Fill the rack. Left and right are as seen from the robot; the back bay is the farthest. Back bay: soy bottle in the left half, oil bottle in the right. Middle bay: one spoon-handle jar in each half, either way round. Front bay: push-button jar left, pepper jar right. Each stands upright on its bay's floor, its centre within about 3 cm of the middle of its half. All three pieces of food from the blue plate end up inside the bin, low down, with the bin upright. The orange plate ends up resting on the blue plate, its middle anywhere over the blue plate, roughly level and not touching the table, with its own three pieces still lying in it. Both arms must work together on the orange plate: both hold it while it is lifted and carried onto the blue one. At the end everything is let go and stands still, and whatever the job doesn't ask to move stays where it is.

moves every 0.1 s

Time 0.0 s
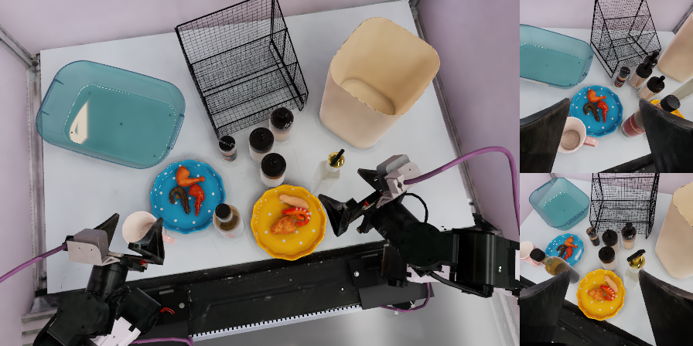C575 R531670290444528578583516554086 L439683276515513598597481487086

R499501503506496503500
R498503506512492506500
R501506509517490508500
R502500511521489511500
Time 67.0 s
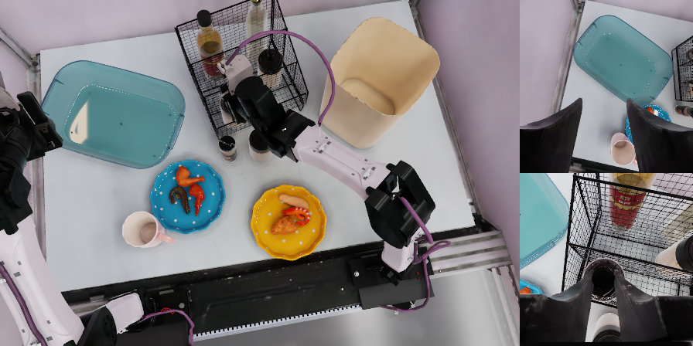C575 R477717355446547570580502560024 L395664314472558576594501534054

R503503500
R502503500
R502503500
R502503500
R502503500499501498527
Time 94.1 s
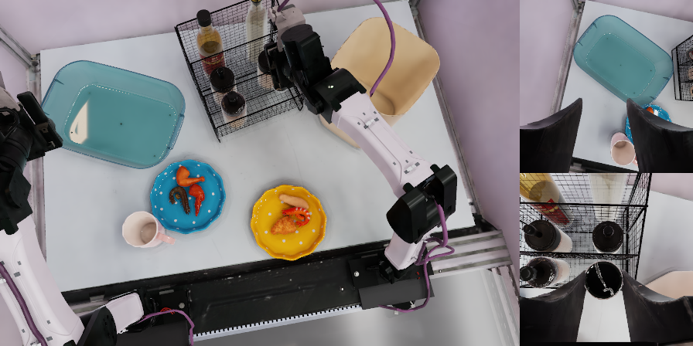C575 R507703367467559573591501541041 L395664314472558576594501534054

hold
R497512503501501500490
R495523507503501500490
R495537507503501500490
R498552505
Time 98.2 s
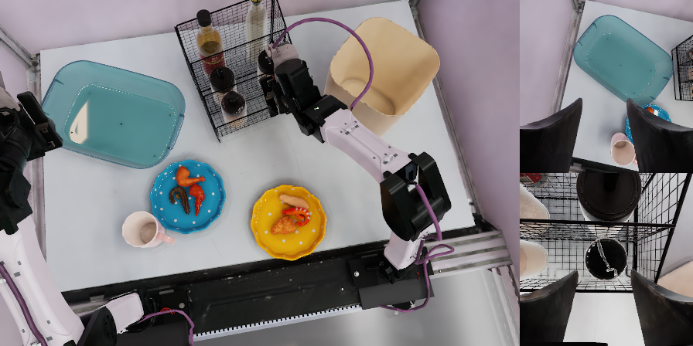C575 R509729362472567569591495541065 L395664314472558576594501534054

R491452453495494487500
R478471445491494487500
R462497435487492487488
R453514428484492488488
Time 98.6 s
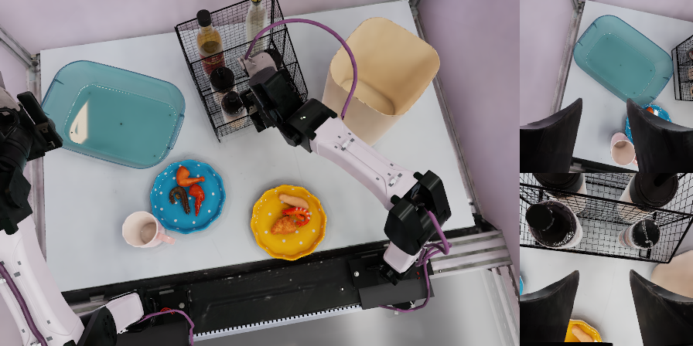C575 R497718345472573562585489551058 L395664314472558576594501534054

R446525429483491491479
R444531430482491493487
R445530432483492494491
R444526433483491496500
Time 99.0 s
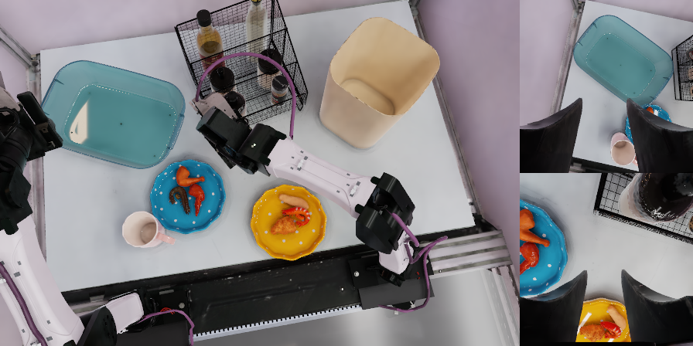C575 R477728323472584546577491564042 L395664314472558576594501534054

R445523435484491498500
R447522437484492499500
R456519447487493499500
R463515457489495500500
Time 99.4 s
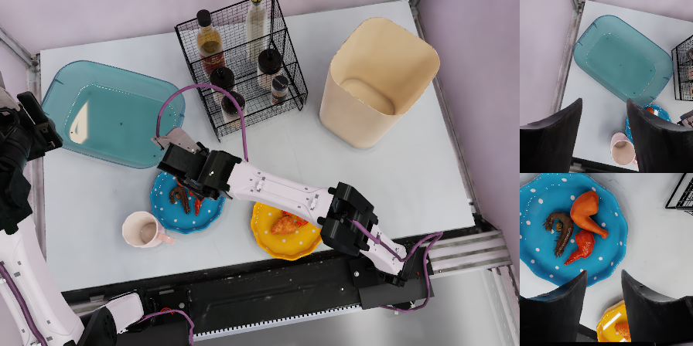C575 R460736305469589532569498572042 L395664314472558576594501534054

R478509476494497500500
R487502492498499501500
R495497500
R497495502
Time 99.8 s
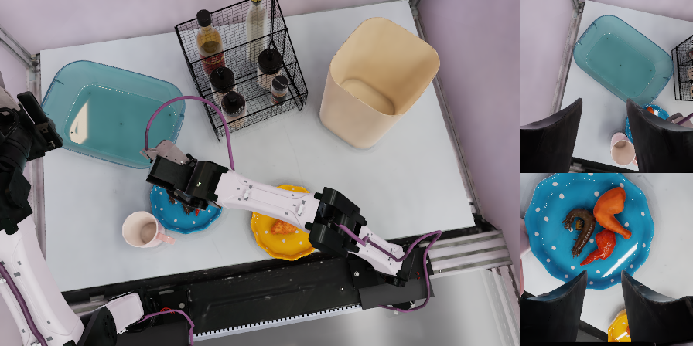C575 R455739300468590529567500574042 L395664314472558576594501534054

R498495503
R499495503
R499495502
R499495502
R499496502
R499497501
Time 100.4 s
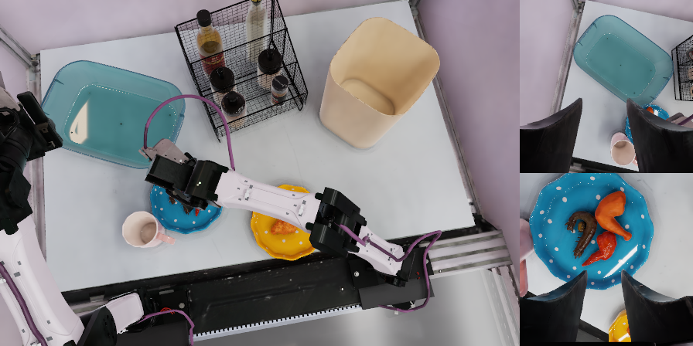C575 R454737301467590530567500574042 L395664314472558576594501534054

hold
R501502499
R502503499
R501502500
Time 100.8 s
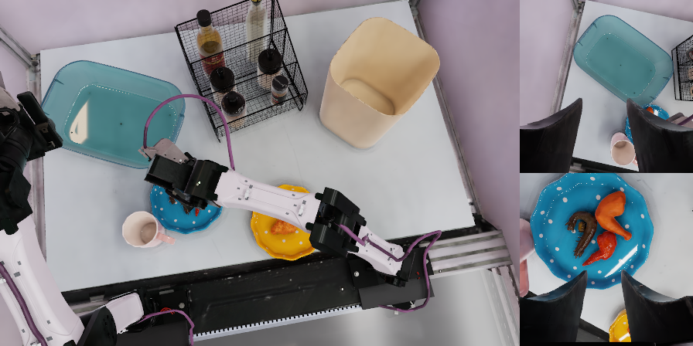C575 R454737301467590529567500574042 L395664314472558576594501534054

R501502500
hold
R497515504
R494528509500499501500
R492541512
R493549514
R494542511
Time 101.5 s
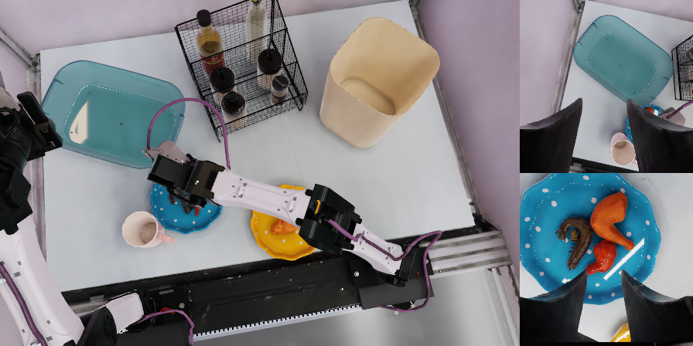C575 R454746302468591528568501573042 L395664314472558576594501534054

R493532508501499501500
R492518506502498502500
R491511505502498503500
R495507504502498502500
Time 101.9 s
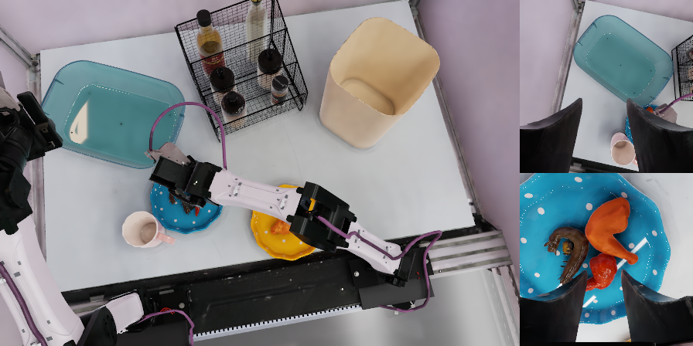C575 R452754304468591528568501573042 L395664314472558576594501534054

R498504503502498500500
R500504502
R501504502
R501503502
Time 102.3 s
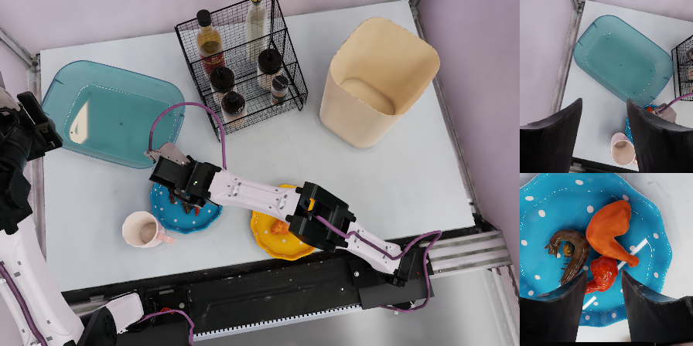C575 R452755304468591528568501573042 L395664314472558576594501534054

R501502502
R501502502
R500502502
R501502502
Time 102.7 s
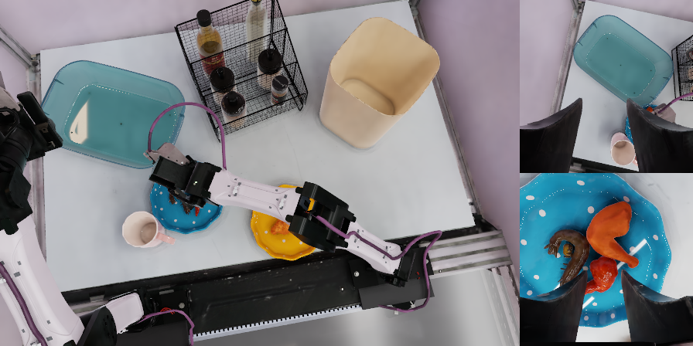C575 R452755304468590528567501574042 L395664314472558576594501534054

R501502501
R501502501
R501501501
hold
hold
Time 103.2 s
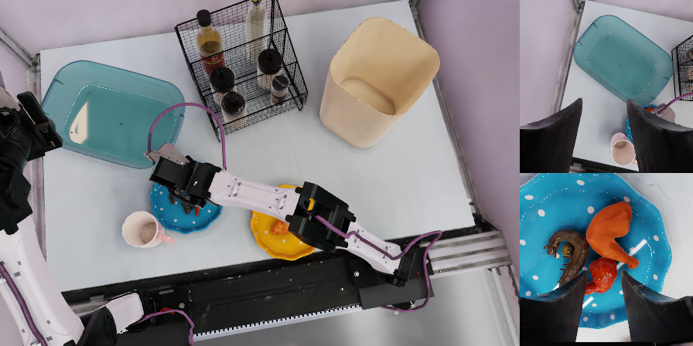C575 R452755304468590528567500575042 L395664314472558576594501534054

R501500501500501500460
R501501501500501500460
R501501500500501500467
R501501500500501500467
R501501500500501500467
R504485500500502500490
R506469500500503499490
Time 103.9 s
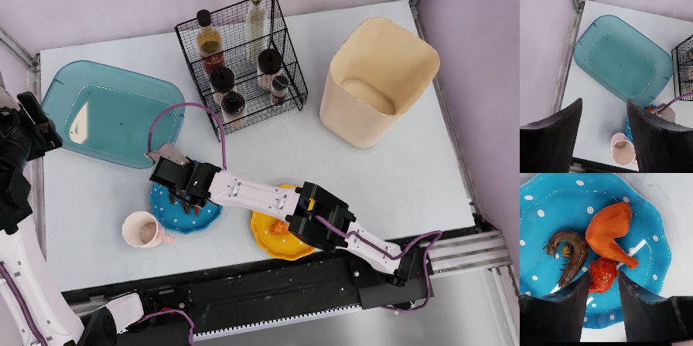C575 R452755304468590529567500574034 L395664314472558576594501534054

R511457504500507499490
R515445508501510499490
R524433512501513501490
R536426515501514501490
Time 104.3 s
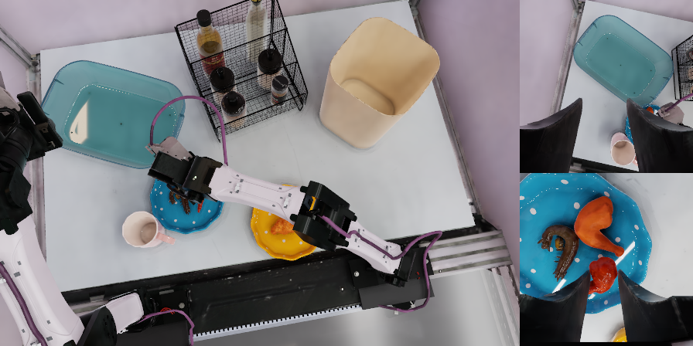C575 R455750306473591530571497571034 L395664314472558576594501534054

R554419517500514500490
R564415521501514500490
R569414523501513501490
R572419523501512500490
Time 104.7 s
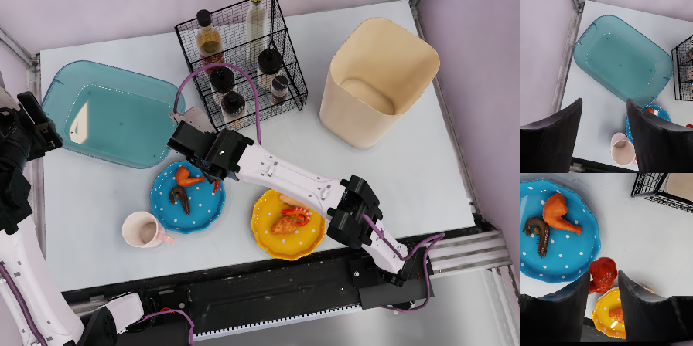C575 R472727315477591536581497559034 L395664314472558576594501534054

R573427521501511500490
R573431520501509499490
R573432519501509500490
R574431519502508501490
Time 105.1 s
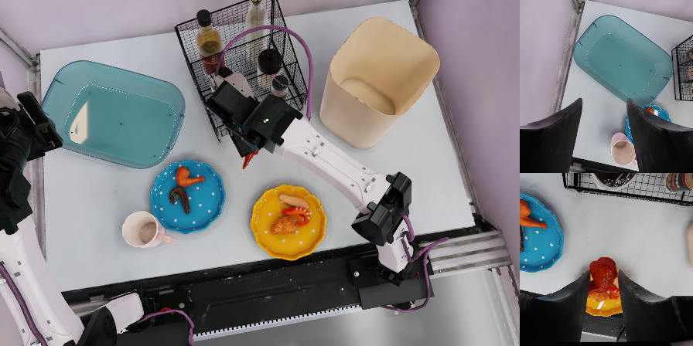C575 R490713324483591538587496548034 L395664314472558576594501534054

R574433518502508502490
R575435516502507503490
R574441516502507503490
R572447516501506503490
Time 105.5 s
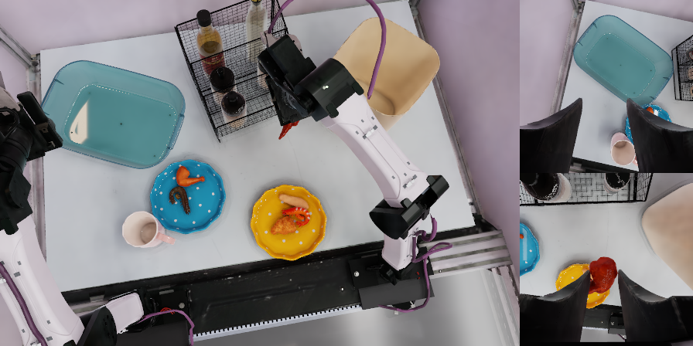C575 R515696337488589544594496534034 L395664314472558576594501534054

R572454518502506503490
R571459520503505503490
R570466528506505503490
R568469536510505504490
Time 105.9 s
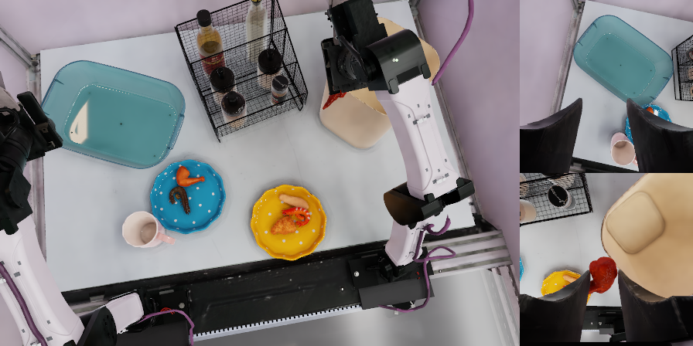C575 R540684348493586551598496520034 L395664314472558576594501534054

R565484537508505502490
R563497536506505499490
R551503531505504498490
R540505526505503497490
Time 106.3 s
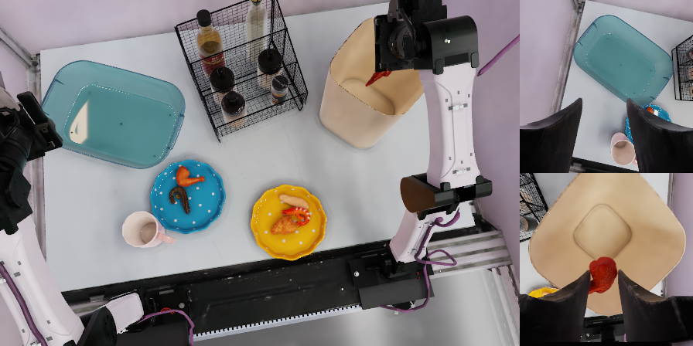C575 R563684359502583555599493507034 L395664314472558576594501534054

R521503515503501499490
R508499506503500501490
R498494502503498502490
R496494500503498502490
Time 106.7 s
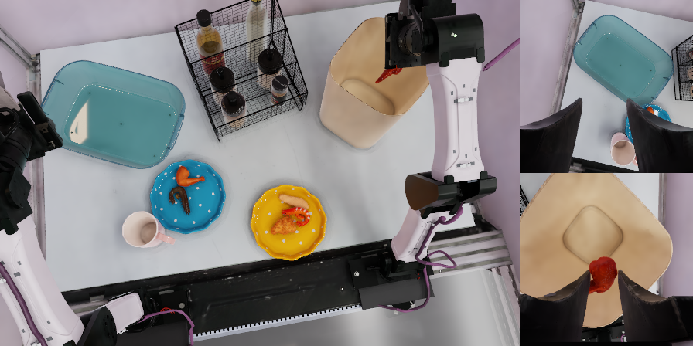C575 R568687361505584554600491505034 L395664314472558576594501534054

R495489499503498502490
R495489499504497502490
R495488499504498502490
R495488499504498502490
R495489499503498502490
R496489499503498502490
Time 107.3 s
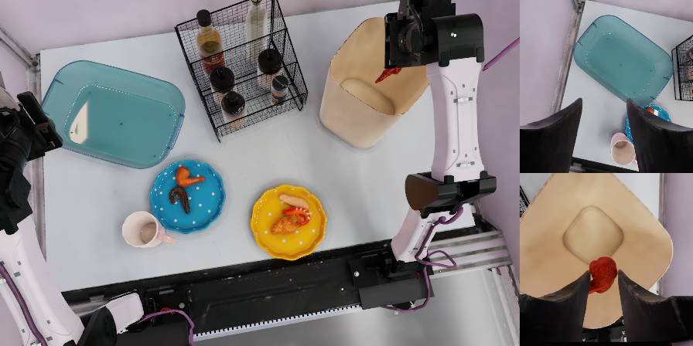C575 R568687361504584555600492505034 L395664314472558576594501534054

R497489499503498502490
R498492498
R499496497
R500498497
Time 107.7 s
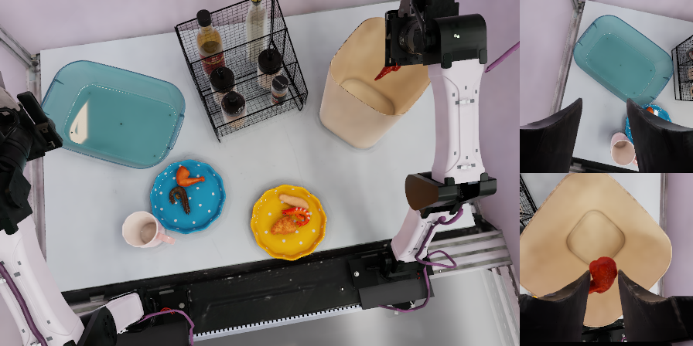C575 R567685362502582557600493506034 L395664314472558576594501534054

R500499497
R501499497
R501499497
R501500498
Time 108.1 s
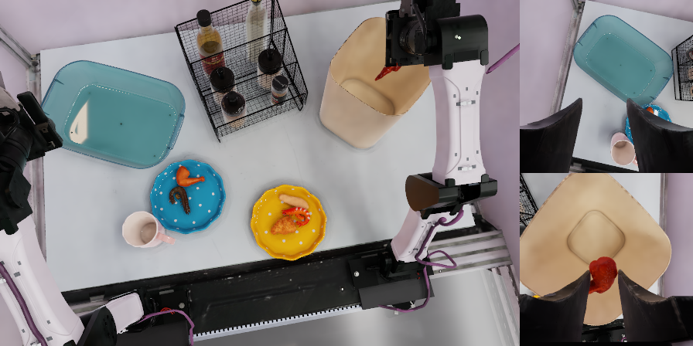C575 R567684361502582557600493506034 L395664314472558576594501534054

hold
hold
hold
hold
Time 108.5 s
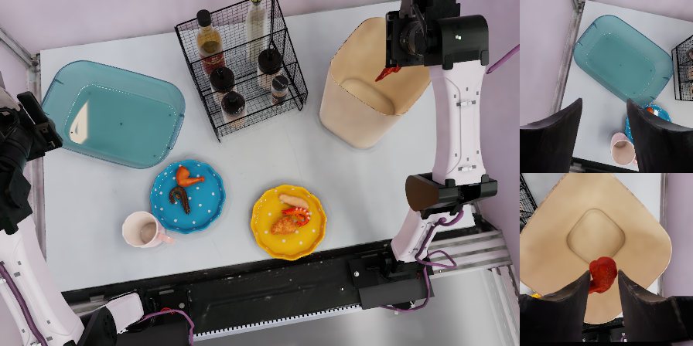C575 R567684361502583556600493506034 L395664314472558576594501534054

hold
hold
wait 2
R499510505501501500490
R499517508502502500490
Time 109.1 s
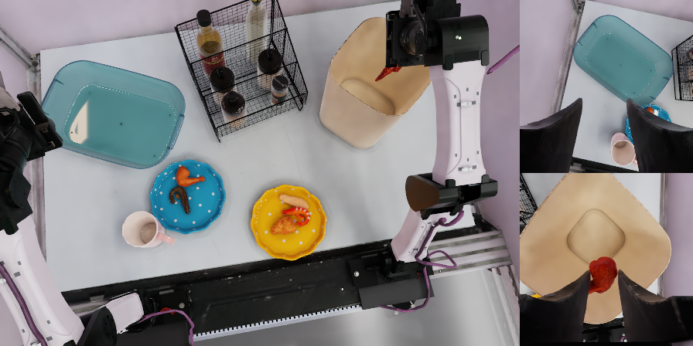C575 R567685361502583556600493506034 L395664314472558576594501534054

R499531508501502500490
R498538509501503500490
R498543510501503500490
R498547511502504500490
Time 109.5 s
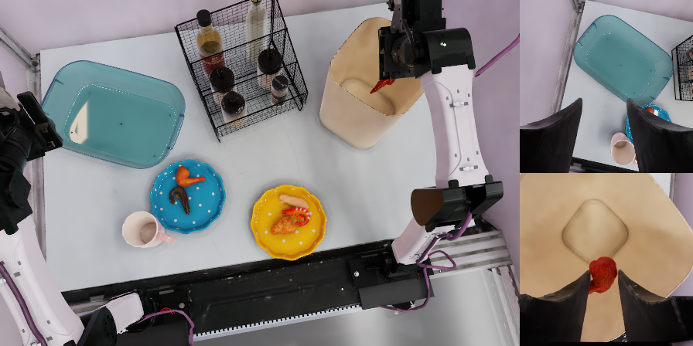C575 R567698360503586551600493507034 L395664314472558576594501534054

R498553510501504500490
R498559509500504500490
R498565508499504499490
R498570506498503499490
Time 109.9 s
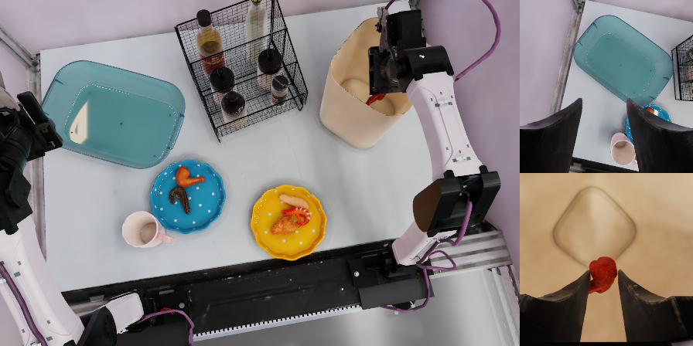C575 R567715359504589546600493506034 L395664314472558576594501534054

R499571503497502498490
R499572502496500498490
R501571500495499498490
R502575498492497498490
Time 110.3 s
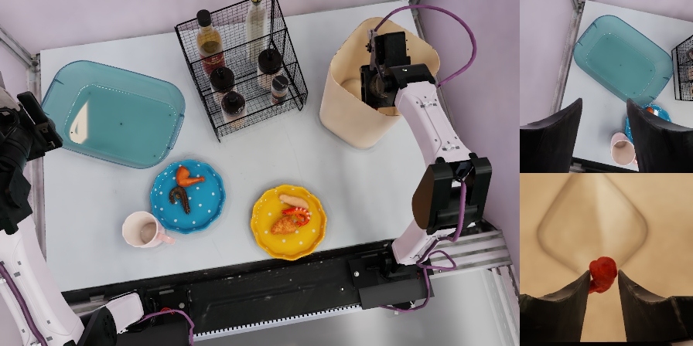C575 R567736357505591541599492507034 L395664314472558576594501534054

R503568494490497498490
R504559492490496498490
R503540493493498499490
R502526493494499499490
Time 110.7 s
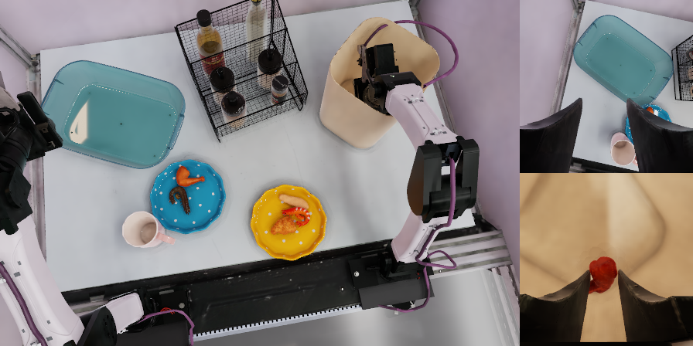C575 R567748356505594534599491511034 L395664314472558576594501534054

R502518493496500500490
R502516494496501500490
R502516493496501500490
R502516493496500500490
R502516493496500500490
R501516493496500500490
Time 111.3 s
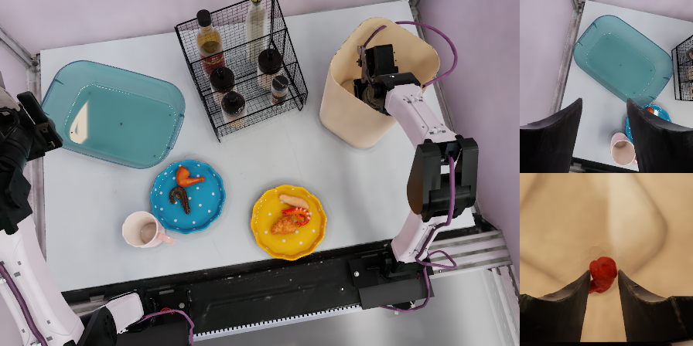C575 R568750355505594533599491511034 L395664314472558576594501534054

R501513494496500500490
R500507496
hold
hold
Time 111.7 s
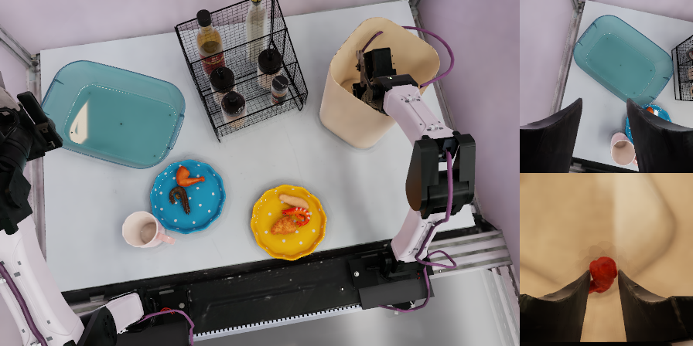C575 R568753354505595530599491511034 L395664314472558576594501534054

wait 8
R500499500500500499514
R500499500501500500514
R500499500500500500513
hold
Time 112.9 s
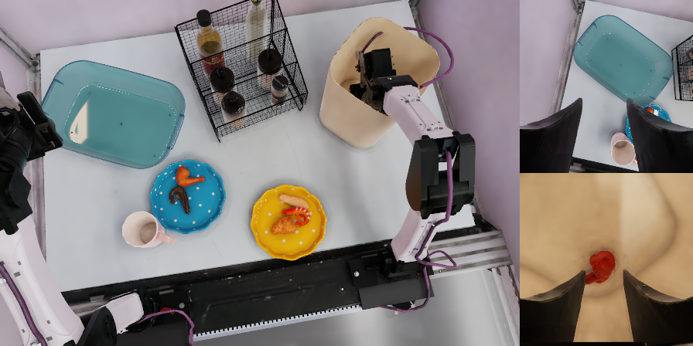C575 R568753354505595530599491511046 L395664314472558576594501534054

R500497501
R500497501
R500497501
R499481502503503499500
R498465503505505499500
R497444503508506499500
R497426505510507500500
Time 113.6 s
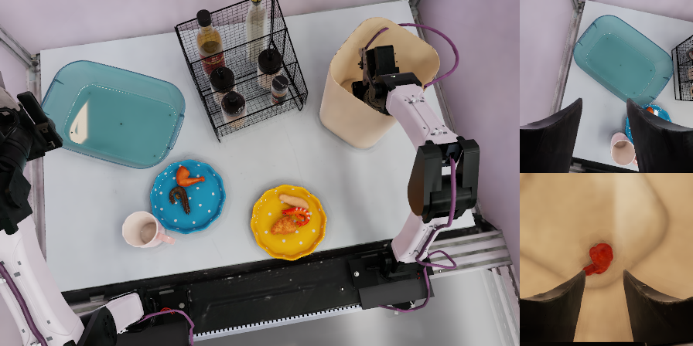C575 R568746354506594532599491508046 L395664314472558576594501534054

R496415504511505500500
R496413500508502501500
R497420497505500500500
R499427495502499500500
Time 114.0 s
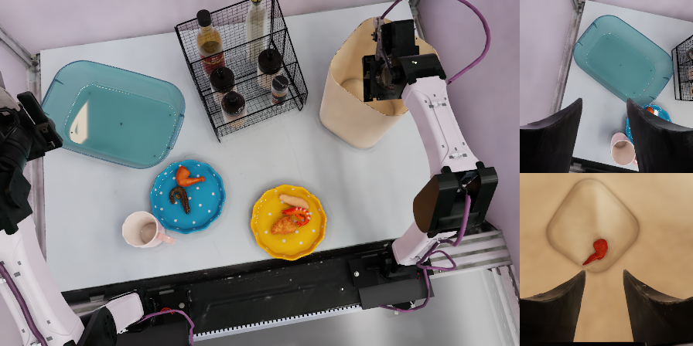C575 R567719358505589545600492506046 L395664314472558576594501534054

R499435494501499500500
R499441494500498500500
R496449494499494500500
R493458494498490500500
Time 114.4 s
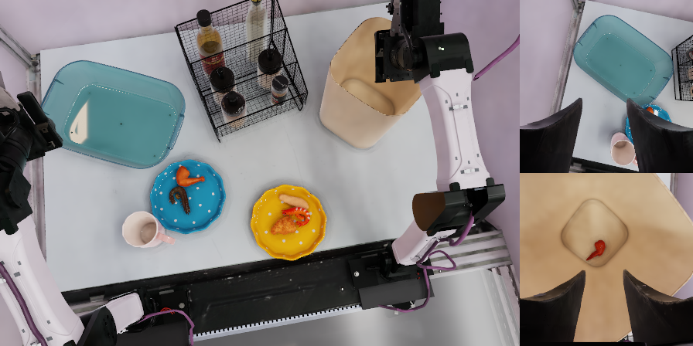C575 R567695359503585553599493507046 L395664314472558576594501534054

R481469488495479500500
R471475483494468499500
R451476474495462499500
R434477467496459498500
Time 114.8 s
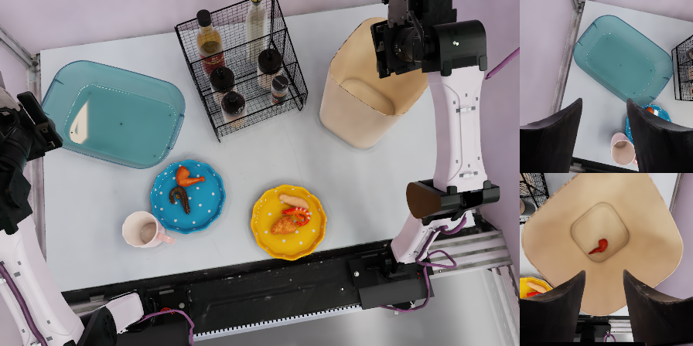C575 R560683356490584554595491531046 L395664314472558576594501534054

R420488462496459498500
R414498462496461497500
R413514467497464498490
R412518474500466499490
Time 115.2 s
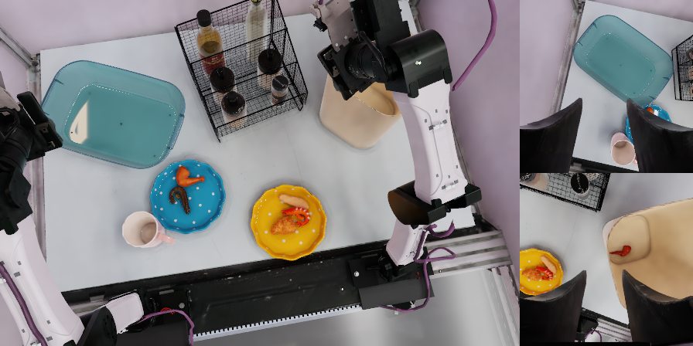C575 R534680344472585545575490566040 L395664314472558576594501534054

R413531478499467501487
R414535480499469502494
R416542479499470504493
R417544479499470505500
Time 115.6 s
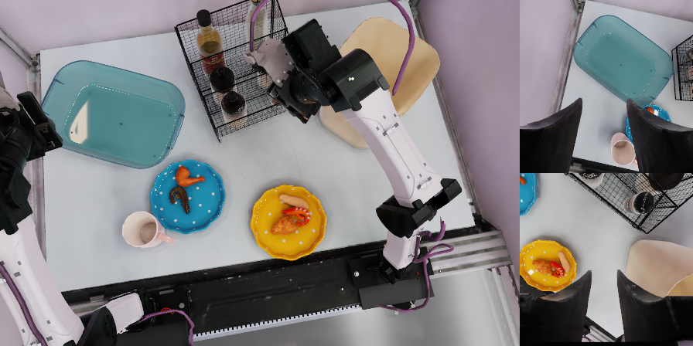C575 R510694334463588529550493586030 L395664314472558576594501534054

R418550478498471505500
R418549477499471506500
R418555477498471506500
R419562475497471505500
